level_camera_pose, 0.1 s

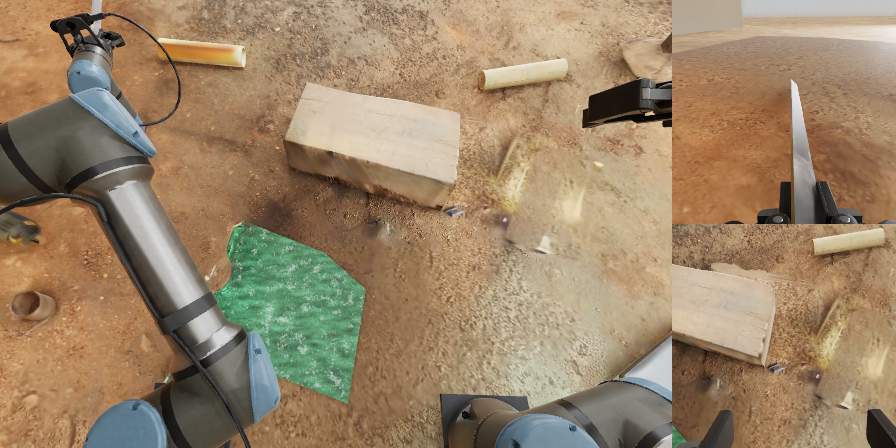R 331 334 285, 0 88 48, 100 0 0, 88. L -641 644 851, -36 28 89, 93 0 37, 18. Camera 834, -2 91 42, 100 2 0
R583583321500588548600500500088 L340661463464528589593500537018

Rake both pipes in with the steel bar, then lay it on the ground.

L340665462465534588593500537000
